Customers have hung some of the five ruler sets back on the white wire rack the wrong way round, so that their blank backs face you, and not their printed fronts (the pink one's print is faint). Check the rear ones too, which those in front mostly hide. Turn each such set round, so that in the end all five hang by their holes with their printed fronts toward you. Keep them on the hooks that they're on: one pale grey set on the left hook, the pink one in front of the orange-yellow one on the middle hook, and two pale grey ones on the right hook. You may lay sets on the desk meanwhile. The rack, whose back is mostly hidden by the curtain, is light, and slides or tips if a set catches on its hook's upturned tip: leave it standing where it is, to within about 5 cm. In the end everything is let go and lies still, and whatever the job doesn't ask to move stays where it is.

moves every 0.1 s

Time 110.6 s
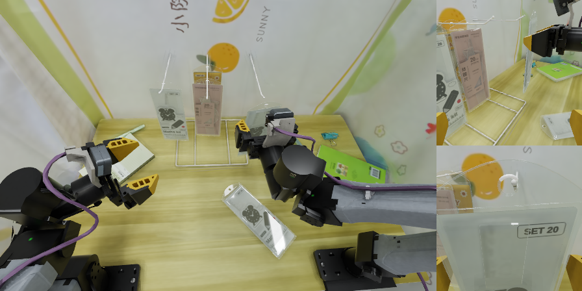C555 R528593336489500599599498511084 L464596308581502558558500419093

R503496507501505501490
R503496506501505501490
R503497505501505501490
R503497505501505501490
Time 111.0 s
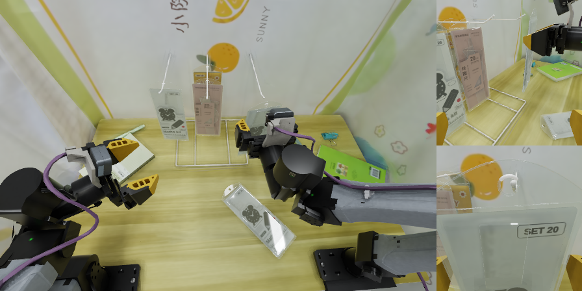C555 R528593336489500599599498511084 L464596308581502558558500419093

R503497505501505501490
R502497505500504501490
R502497505500504501490
R502498505500504501490
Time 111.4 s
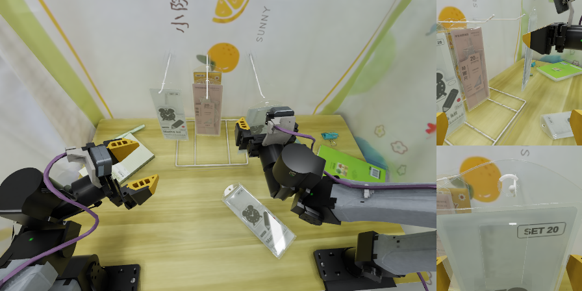C555 R528592337490499599599499510084 L464596308581502558558500419093

R502500504500504500490
R502501504500503500490
R502500504
R502499503
R502499503
R502499503
R502499503
R501499503
R502499503
R501499503
R501499502
R501500502
R501500502
R501499502
R501499502
R501500502
R500501505500503500490
R500502508500504500490
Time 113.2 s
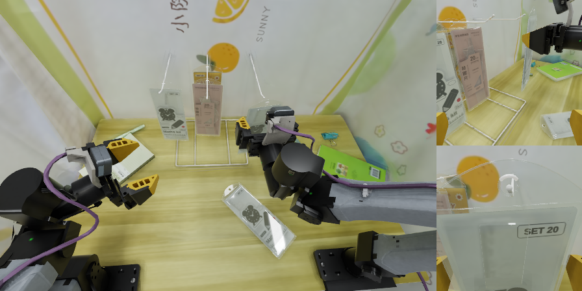C555 R528593337492499600600499508084 L464596308581502558558500419093

R500502511500504499490
R501502511500504499490
R501500508500503500490
R500500508500503500490
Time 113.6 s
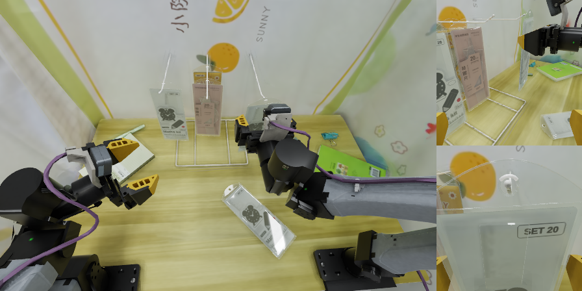C555 R528594340494500600600498506084 L464596308581502558558500419093

R500501508500503500490
R500501508500503500490
R500501505
R500500503
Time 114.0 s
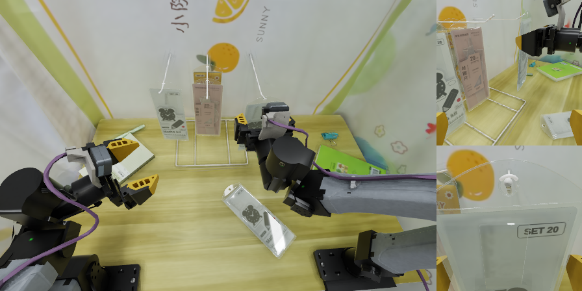C555 R528594341496500600600497504084 L464596308581502558558500419093

R500499502
R500499502
R500499502
R500499502
R500499502
R500500502
hold
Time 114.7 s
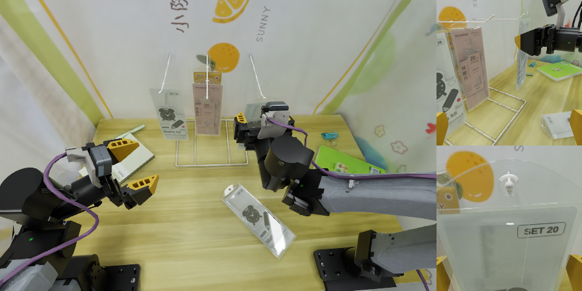C555 R528594342496500600600498504084 L464596308581502558558500419093

hold
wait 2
R500501502
R500501504499501499490
R500501506
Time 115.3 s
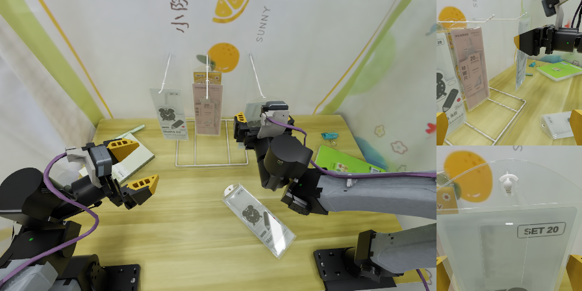C555 R528594343497499600600498503084 L464596308581502558558500419093

R500502507499502499490
R500504505
R499504503
R500503500
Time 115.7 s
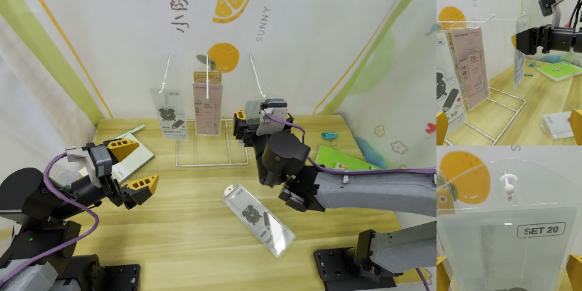C555 R528594344499500600600498501084 L464596308581502558558500419093

R500502500
R500502500
R500502500
R500503500
R500502500
R500502500
R500502500
R500502500
R500503500
R500502500
R500502500
R500502500
R500502500
R500502500
R500502500
R500502500
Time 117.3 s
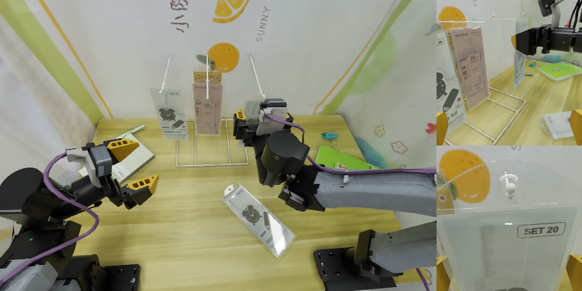C555 R528594344499500600600497501084 L464596308581502558558500419093

hold
hold
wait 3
R500502503
R500505506500501499490
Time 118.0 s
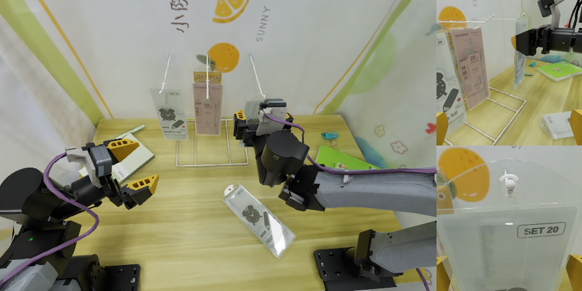C555 R528595345500501600600496500084 L464596308581502558558500419093

R500507509499502499490
R499508510499502498490
R499506510
R500507510499502499490
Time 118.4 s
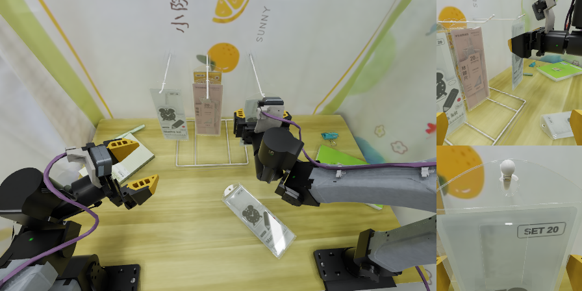C555 R529597348503502600600494497084 L464596308581502558558500419093

R499505510500502499490
R497503510
R497502510500502500490
R497500509
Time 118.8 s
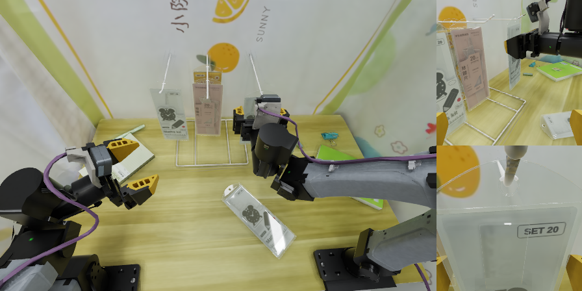C555 R529598351505502600600494495084 L464596308581502558558500419093

R497500509500502501490
R498502509
R499503508
R500504505
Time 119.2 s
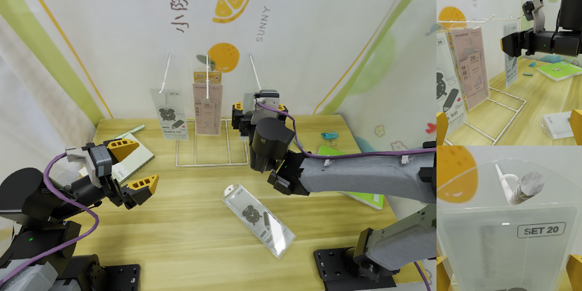C555 R529597354507502600600495493084 L464596308581502558558500419093

R499504502
R497504500
R497504500
R497504500
R497504500
R497504500
R497503500
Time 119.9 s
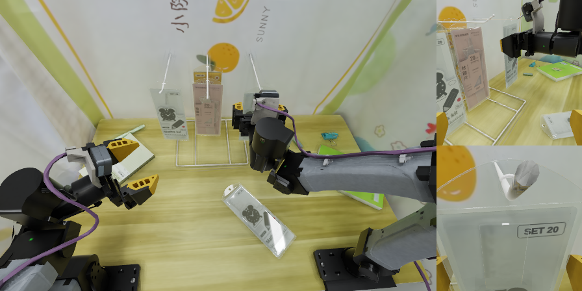C555 R529598354508502600600494492084 L464596308581502558558500419093

R498501500
hold
hold
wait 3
R499500500501500500514
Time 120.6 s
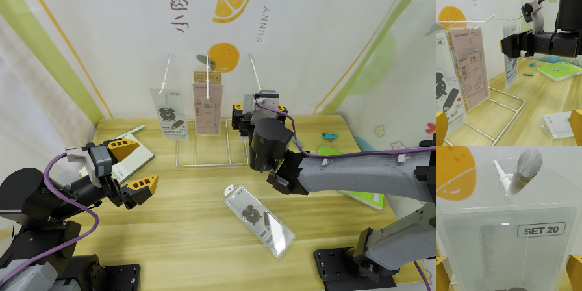C555 R529598354508502600600494492084 L464596308581502558558500419093

R499500500501500500510
R499500500501500500509
hold
R499498499
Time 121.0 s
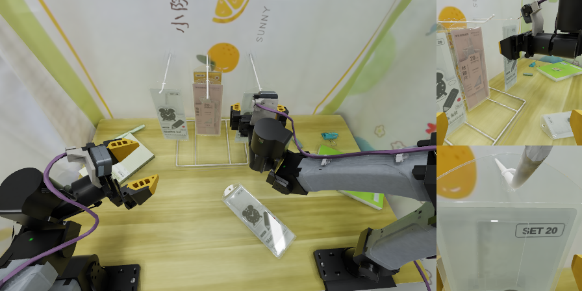C555 R529599354508503600600494492093 L464596308581502558558500419093

R499497499
R500497499
R500498500
R500498500
R500498500
hold
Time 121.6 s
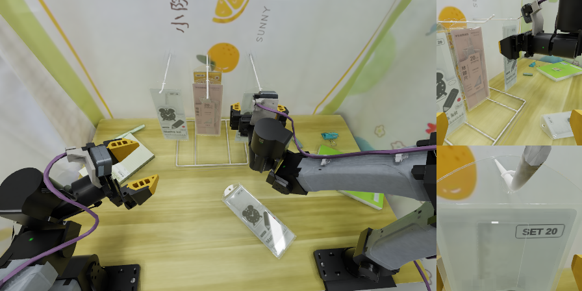C555 R529598354508502600600495492093 L464596308581502558558500419093

hold
hold
hold
hold
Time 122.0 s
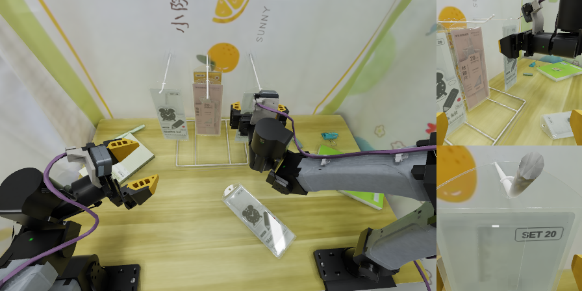C555 R529598354508501600600495492093 L464596308581502558558500419093

hold
hold
hold
R501501484499496499500
R502501469499493500500
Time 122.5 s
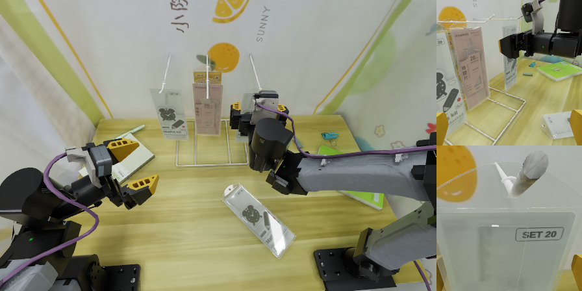C555 R529598353507502600600494493093 L464596308581502558558500419093

R503501471499493499500
R504496464500492501500
R505495462500491501500
R505499467500492500500
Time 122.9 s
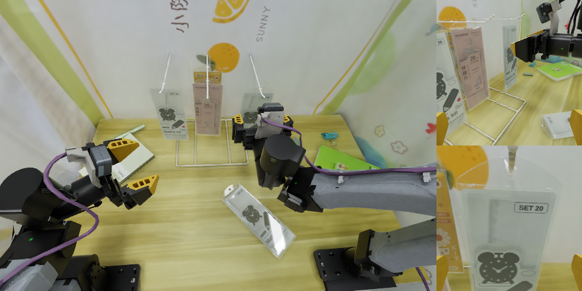C555 R528598343498502600600494502093 L464596308581502558558500419093

R503505468495491499500
R503514469489490496500
R502525468482489492500
R500534470477488490500
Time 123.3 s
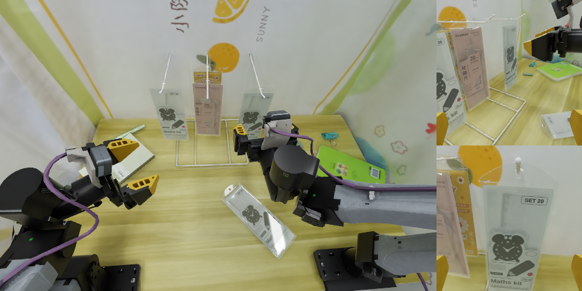C555 R528597334489508599599494512093 L464596308581502558558500419093

R500543475473489487500
R498545476472489486500
R498539475472489488500
R500536473472489489500
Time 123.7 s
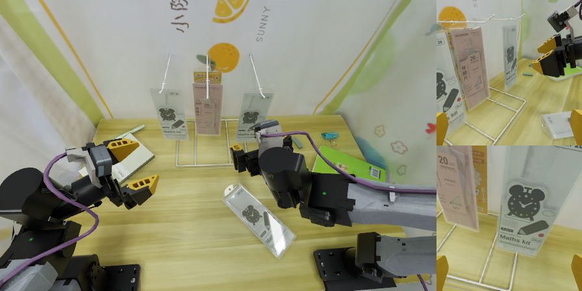C555 R526608329481533592596486525093 L464596308581502558558500419093

R501534472472490489500
R502533472472490490500
R503533471472490490500
R503534471472491489500
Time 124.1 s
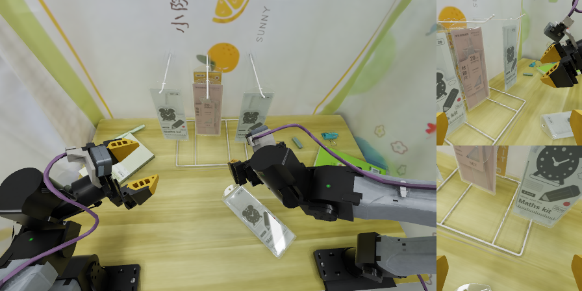C555 R523616323474556579591486539093 L464596308581502558558500419093

R504536471472491488500
R504536471472491487500
R506536472471492487500
R507534473471492487500
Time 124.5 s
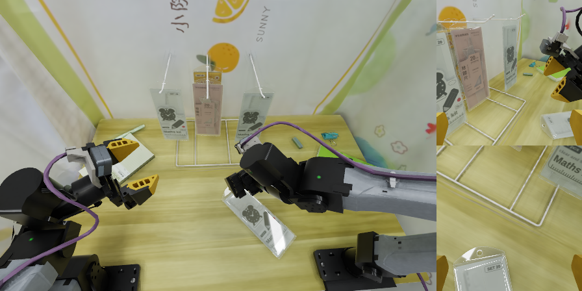C555 R521625316474575560585488552093 L464596308581502558558500419093

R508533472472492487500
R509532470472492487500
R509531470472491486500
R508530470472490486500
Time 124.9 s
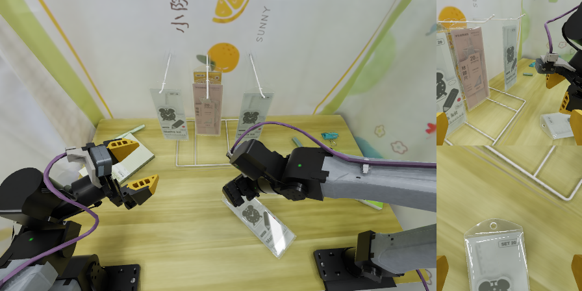C555 R520634310477590538579494561093 L464596308581502558558500419093

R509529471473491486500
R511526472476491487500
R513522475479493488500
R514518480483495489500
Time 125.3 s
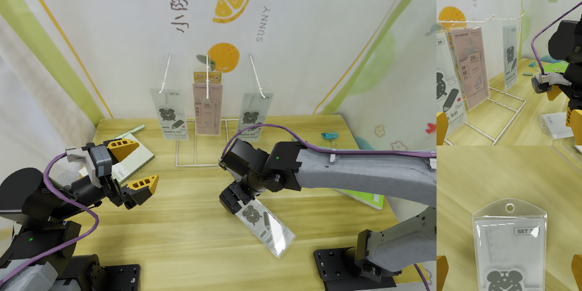C555 R518642306483597519574500568093 L464596308581502558558500419093

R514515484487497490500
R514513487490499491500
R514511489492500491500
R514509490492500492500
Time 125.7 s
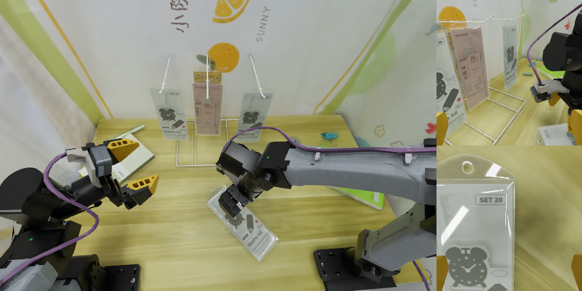C555 R518645304486598513572501569093 L464596308581502558558500419093

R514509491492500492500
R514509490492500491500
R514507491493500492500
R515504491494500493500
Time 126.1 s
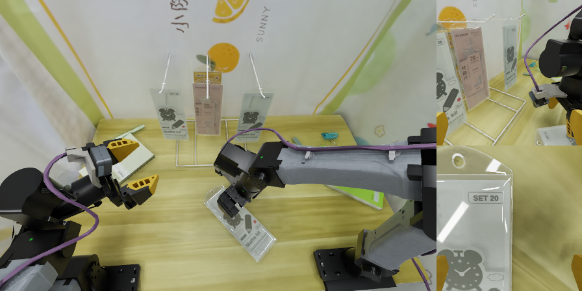C555 R518648304488599510572501570093 L464596308581502558558500419093

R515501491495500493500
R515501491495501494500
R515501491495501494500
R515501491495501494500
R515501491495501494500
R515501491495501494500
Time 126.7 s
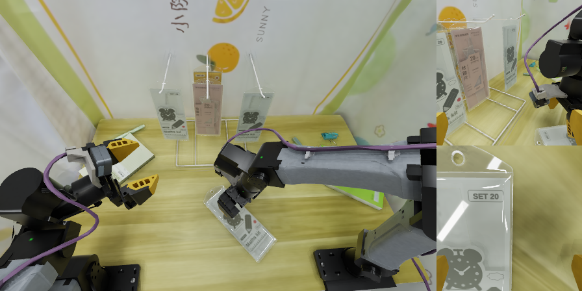C555 R518648303489599509572501570093 L464596308581502558558500419093

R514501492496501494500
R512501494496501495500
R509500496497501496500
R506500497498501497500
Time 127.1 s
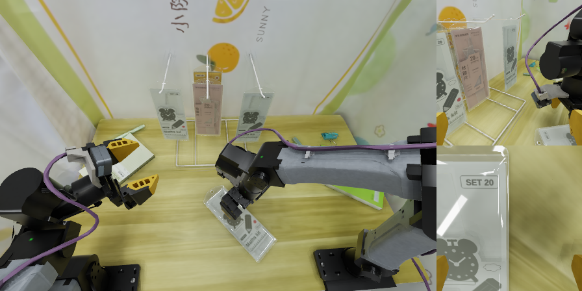C555 R521649302492599507572501569093 L464596308581502558558500419093

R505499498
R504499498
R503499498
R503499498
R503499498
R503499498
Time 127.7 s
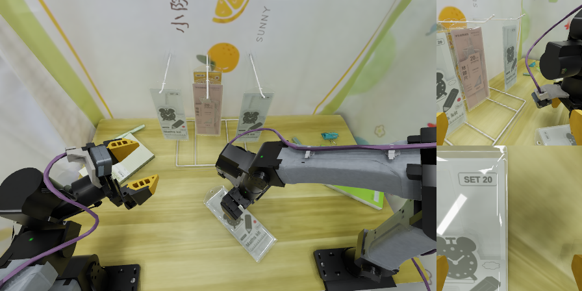C555 R521648302493600506572501569093 L464596308581502558558500419093

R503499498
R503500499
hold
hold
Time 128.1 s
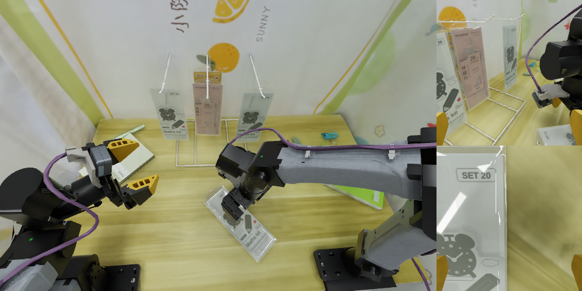C555 R522648302494600506572500569093 L464596308581502558558500419093

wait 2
R490500497
R482500494
R477500493
R484502491
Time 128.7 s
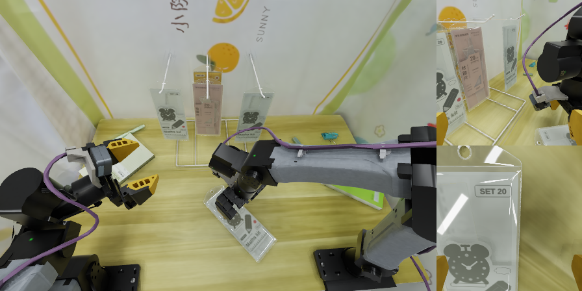C555 R517648302493600506572501570093 L464596308581502558558500419093

R488503491
R491503493
R489503493
R489502493499501499500
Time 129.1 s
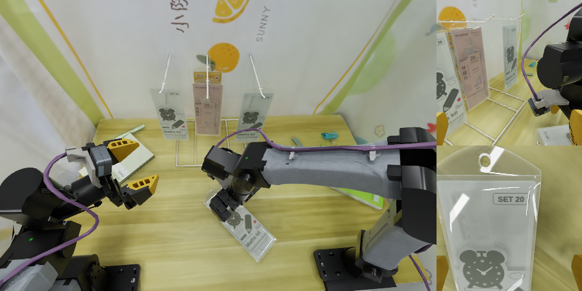C555 R513648300493600506572501569093 L464596308581502558558500419093

R491502493
R491502493
R492503492
R492503492
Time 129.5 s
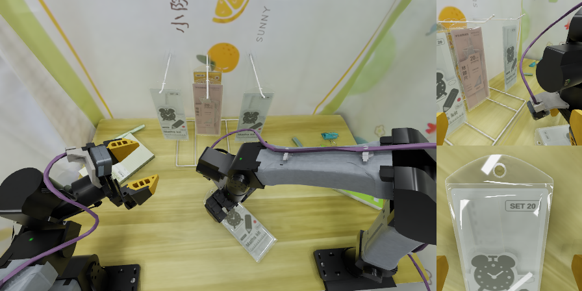C555 R510648300493600505572501569093 L464596308581502558558500419093

R495503493
R498503495
R499503495
R499503496
R499503496
R499503496
R499503496
R499503496
R499503496
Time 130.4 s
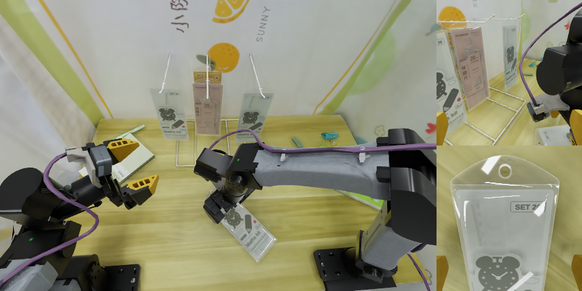C555 R510648299494600505573501569093 L464596308581502558558500419093

R499503496
R499502497
hold
hold
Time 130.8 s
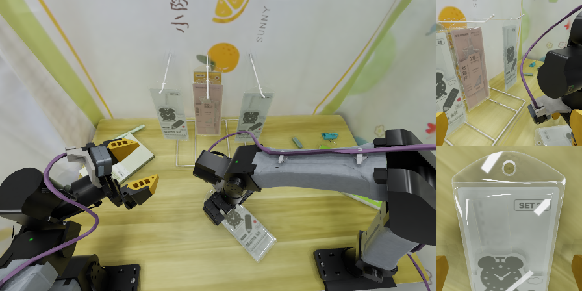C555 R509648298494600505573501569093 L464596308581502558558500419093

hold
R499505500499500498500
R497509501
R497511501499500497500
R499510501499500497500
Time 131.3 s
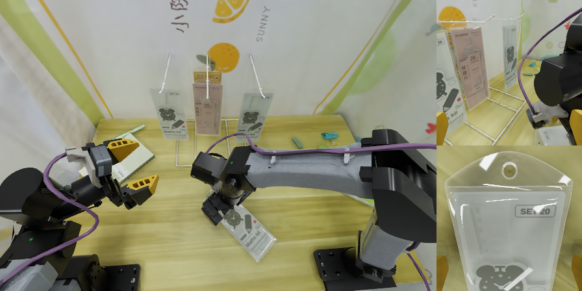C555 R509651299497600504573500569093 L464596308581502558558500419093

R499508501
R499504500
R500505500499499498500
R500507500
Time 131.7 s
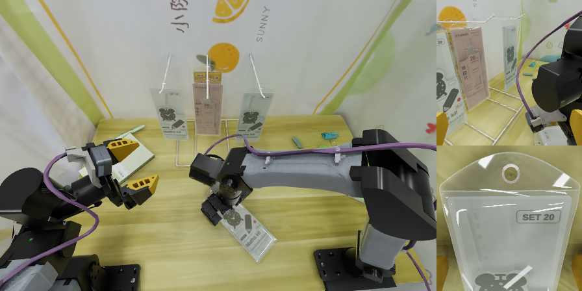C555 R508653299498600503573499569093 L464596308581502558558500419093

R500509500499499498500
R501506500
R500503500
R500502500
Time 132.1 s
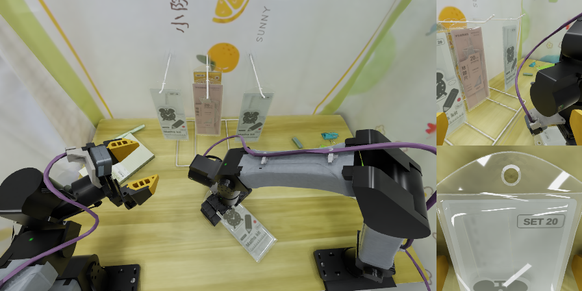C555 R509654299500600502573499569093 L464596308581502558558500419093

R500503500
R500503500
R500502500
R500502500
R500503500
R500503500
R500503500
R500503500
R500503500
R500502500
R500502500
R500502500
R500502500
R500502500
R500502500
R500502500
R500502500
R500502500500500500474
R500502500500500500474
R500502500500500500483
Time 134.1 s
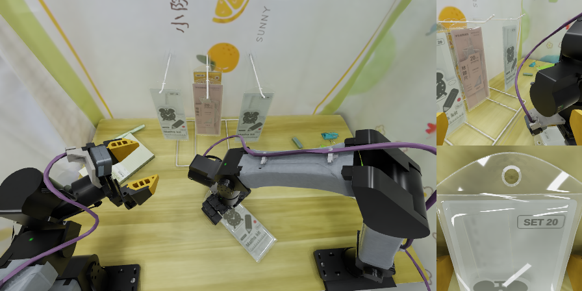C555 R509654299500600502573498569085 L464596308581502558558500419093

R500502500500500500483
R500502500500500500483
R500502500
R500502500
R500502500
R500502500
R500502500
R500502500
R500502500
R500502500
R501486500
R501470501501500500490
R504454506507502504490
R508441510514504508490
R513435513520506512490
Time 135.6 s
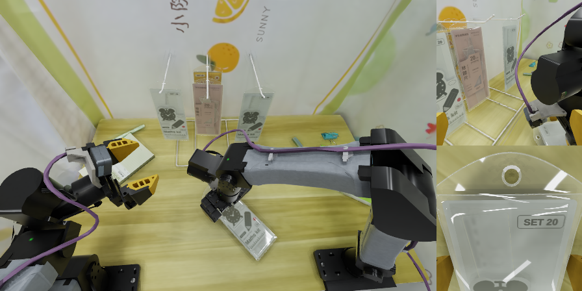C555 R508646300496600507573498568084 L464596308581502558558500419093

R517434517524508513490
R518443520525510513490
R516452523526511514490
R514455525527511515490
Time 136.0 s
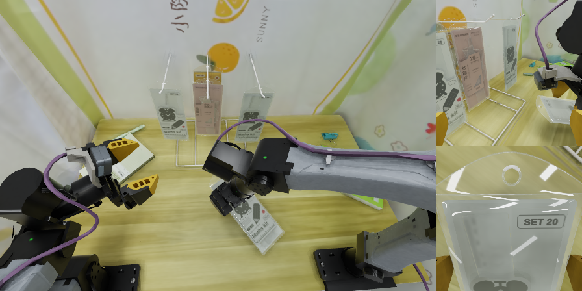C555 R512633302488596524576494565084 L464596308581502558558500419093

R511453526529511517490
R508450528530511519490
R507450528530512520490
R507450529530512521490
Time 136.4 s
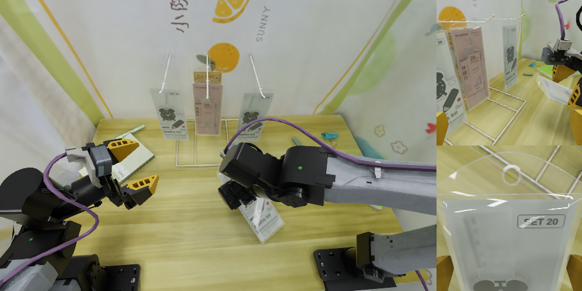C555 R517625307480587545580488558084 L464596308581502558558500419093

R507451529530512521490
R508451529531512522490
R508451528531512523490
R508451528532512523490
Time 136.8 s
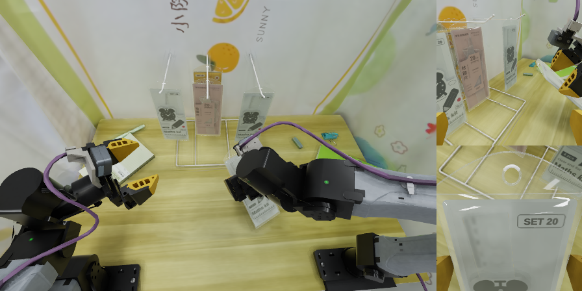C555 R520617313473570566586487548084 L464596308581502558558500419093

R508450527532512523490
R508448527532511524490
R510447526532511524490
R511445526533511525490
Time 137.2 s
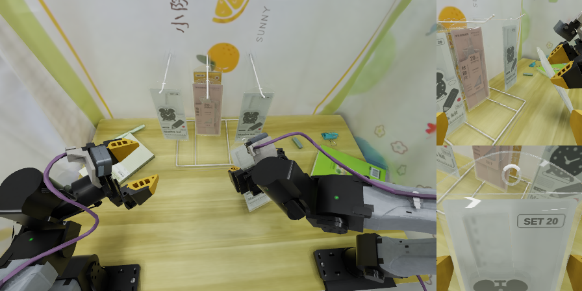C555 R522613318470549582590487541084 L464596308581502558558500419093

R512443526533512526490
R514441525533512527490
R517438525532513528490
R518440527529514526490
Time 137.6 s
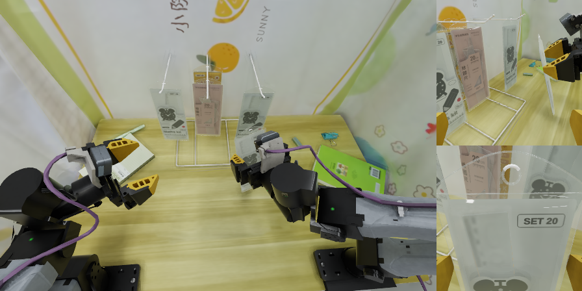C555 R523607324469523592593491534084 L464596308581502558558500419093

R518445526525514523490
R517453522521512519490
R517460515517510516490
R517466512512509513490
